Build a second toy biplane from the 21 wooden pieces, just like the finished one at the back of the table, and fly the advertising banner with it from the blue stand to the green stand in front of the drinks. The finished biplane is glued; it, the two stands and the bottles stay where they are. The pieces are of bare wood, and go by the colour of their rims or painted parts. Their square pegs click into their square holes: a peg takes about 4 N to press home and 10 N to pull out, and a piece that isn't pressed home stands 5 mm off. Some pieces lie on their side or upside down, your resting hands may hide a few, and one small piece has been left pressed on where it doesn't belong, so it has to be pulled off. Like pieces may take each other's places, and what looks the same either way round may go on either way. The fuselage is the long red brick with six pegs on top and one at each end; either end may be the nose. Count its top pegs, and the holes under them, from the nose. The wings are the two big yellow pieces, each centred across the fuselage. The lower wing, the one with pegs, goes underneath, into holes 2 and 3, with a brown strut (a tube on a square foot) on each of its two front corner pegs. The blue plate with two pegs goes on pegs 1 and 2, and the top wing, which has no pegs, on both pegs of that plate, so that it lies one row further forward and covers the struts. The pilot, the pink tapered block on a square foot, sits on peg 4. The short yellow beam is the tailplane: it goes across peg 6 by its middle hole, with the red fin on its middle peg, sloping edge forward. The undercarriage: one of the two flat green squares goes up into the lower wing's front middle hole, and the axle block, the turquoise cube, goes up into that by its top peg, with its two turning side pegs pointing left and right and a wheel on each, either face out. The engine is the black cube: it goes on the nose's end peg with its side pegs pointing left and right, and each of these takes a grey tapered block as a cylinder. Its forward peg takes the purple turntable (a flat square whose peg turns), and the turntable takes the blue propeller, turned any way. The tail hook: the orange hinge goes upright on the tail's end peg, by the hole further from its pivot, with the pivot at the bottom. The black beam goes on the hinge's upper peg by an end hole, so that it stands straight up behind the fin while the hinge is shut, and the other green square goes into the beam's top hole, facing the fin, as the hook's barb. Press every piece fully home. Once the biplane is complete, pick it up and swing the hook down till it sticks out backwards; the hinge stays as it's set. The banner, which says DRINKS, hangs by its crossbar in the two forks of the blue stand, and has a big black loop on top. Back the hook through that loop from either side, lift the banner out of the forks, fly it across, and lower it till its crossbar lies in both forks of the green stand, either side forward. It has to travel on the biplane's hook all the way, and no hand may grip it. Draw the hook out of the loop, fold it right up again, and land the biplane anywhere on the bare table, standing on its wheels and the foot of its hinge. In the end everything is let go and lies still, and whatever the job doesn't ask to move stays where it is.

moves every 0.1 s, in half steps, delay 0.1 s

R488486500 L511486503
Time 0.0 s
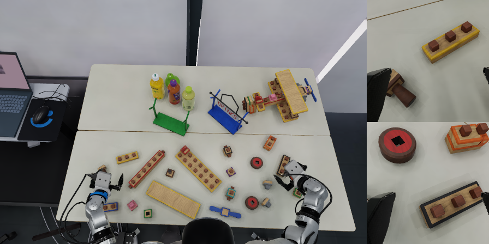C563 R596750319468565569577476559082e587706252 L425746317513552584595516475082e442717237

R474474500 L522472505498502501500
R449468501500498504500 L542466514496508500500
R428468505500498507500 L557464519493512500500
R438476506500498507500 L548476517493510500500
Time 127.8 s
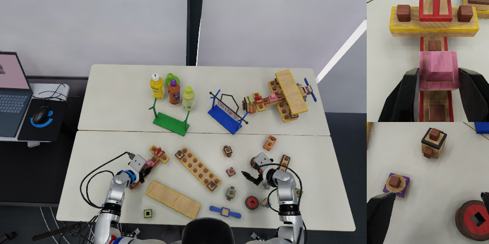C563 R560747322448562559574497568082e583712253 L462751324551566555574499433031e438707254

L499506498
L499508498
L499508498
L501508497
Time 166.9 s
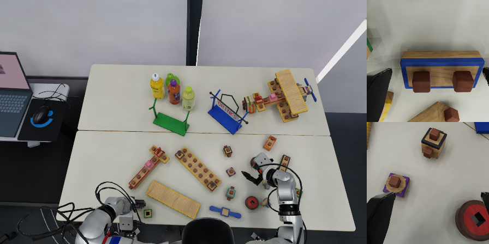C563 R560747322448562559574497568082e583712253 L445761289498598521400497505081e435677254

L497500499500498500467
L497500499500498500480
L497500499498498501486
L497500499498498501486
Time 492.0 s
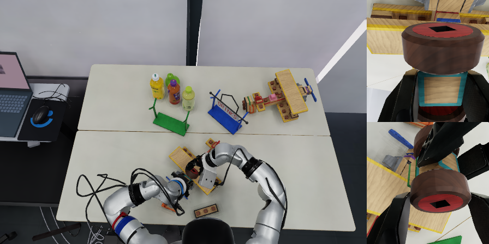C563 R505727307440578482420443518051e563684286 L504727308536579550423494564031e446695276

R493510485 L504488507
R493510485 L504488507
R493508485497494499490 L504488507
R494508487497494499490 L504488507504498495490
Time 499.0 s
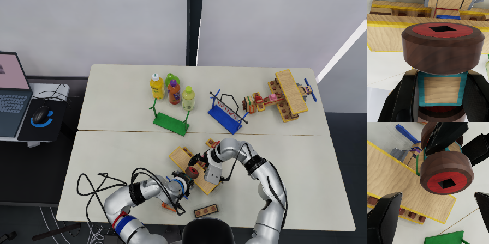C563 R509724310441578481420444519069e563683286 L504726308535579550423494563031e446694276

R512492504481538514500 L489488532
R507494500482538516513 L483484553
R506496499482540516513 L480486562
R503500498481540514507 L477488566
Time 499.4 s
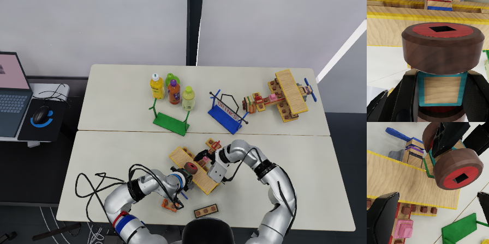C563 R513723311430571489433442546078e572683282 L503725313536579549423495564031e447693277

R501500497481540514500 L474488568
R501504497481540514500 L470488566
R501506497481540514500 L467488565
R499508498482540513500 L467490560
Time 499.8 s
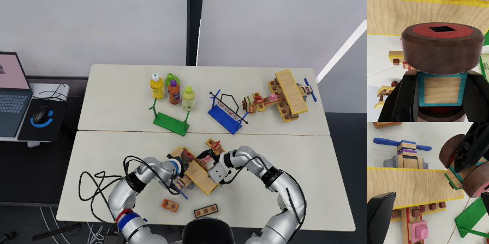C563 R514724311424565500452444567081e578684277 L500724324537579549423496564031e450692280

R501508497482540513500 L466488559e500470504
R500510496481540514500 L463490551506498501490e493462500
R498510497481540514500 L462496545505498504490
R496512498481540514500 L467504534
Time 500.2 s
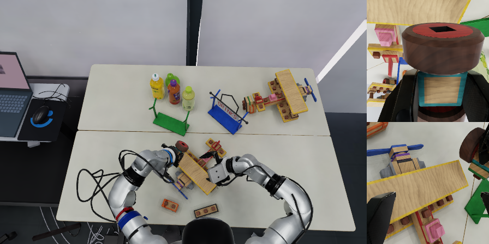C563 R513725310421560511471448580081e581684274 L495722332536579550423495564031e451689281

R498512497481540512500 L466498533
R496512498481540512500 L465496524
R497510499482540513500 L466496517e485470488
R496512500482540513500 L468494508e482470485
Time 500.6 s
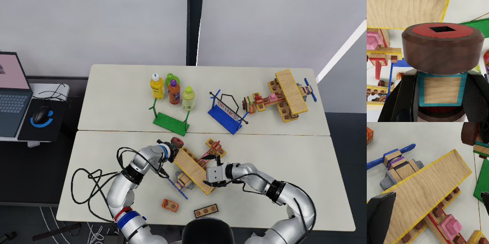C563 R512728310421556525499458591081e583685271 L490723337536579549423495564031e450686281

R496512500482540513500 L472500501
R493512500482540513500 L479506489
R492514498482540513500 L481502488
R491514501482540513500 L480502482
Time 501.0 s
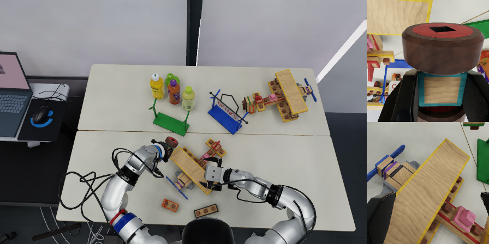C563 R511730310424554537521467592081e584687270 L485723337535579550423494563031e447683278

R491514501482540513500 L484500477e477486474
R490514504482540513500 L486498478e479484473
R489514505482540513500 L489502479
R487514506482540513500e483542506 L493504485
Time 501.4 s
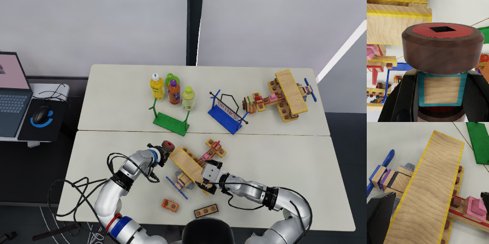C563 R509733311432554550548481585081e582692271 L482724333535579550423495564031e443681274

R490512506482536513500e482542504 L493500493
R493506504489526509500 L494498499
R496502509494518506500 L494498501
R494506509495516503500 L495498503
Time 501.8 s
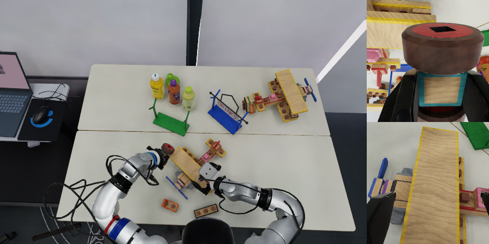C563 R507735312439555557564491576081e580698272 L482725331536579549424495564031e442681273

R492510510493516504500 L495498503
R494512509493516504500 L495498503
R497508507496512505500 L495498503
R498502504498506504500 L497498502
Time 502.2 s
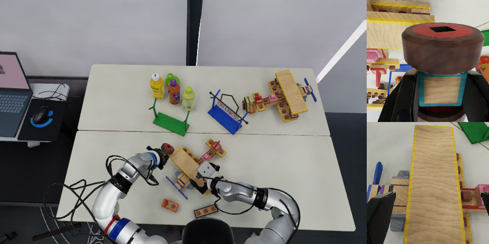C563 R506737314444556561571495570081e577700273 L481725331536579550423495564031e442681272

R497498502
R496496500
R496496500
R498496501
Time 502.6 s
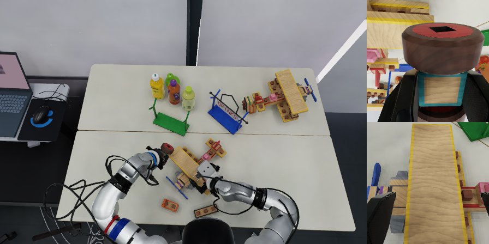C563 R506738314445557561573496568081e577701273 L481725331536579550423494564031e442681272

R498496501
hold
hold
hold
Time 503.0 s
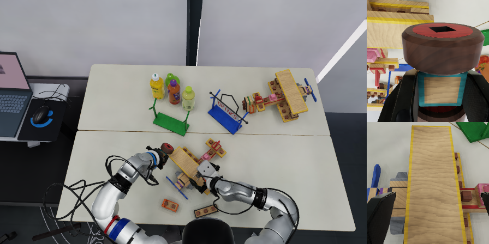C563 R506738315445556562573496568081e576701273 L481724331536579550423494564031e442681272

hold
R491512505
R484526512
R484534519
R490536518
R492528514
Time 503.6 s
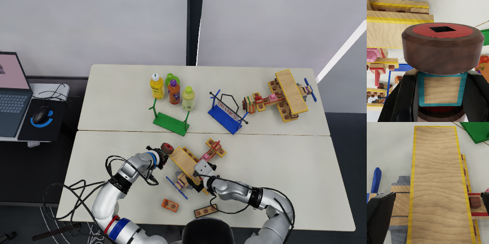C563 R503741316444556561573498568081e574704274 L481724331536579550423494564031e442681272

R498520508
R499516506
R497516507
R494518509
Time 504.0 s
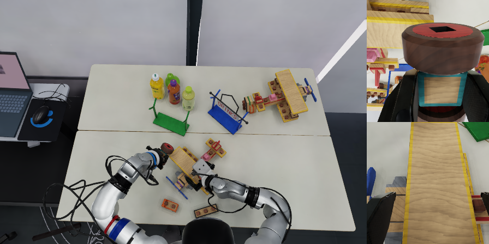C563 R502744318445556562573497568081e572705274 L481724331536579550423494564031e442681272

R494518509
R495518508
R496514505
R499508503502500499467
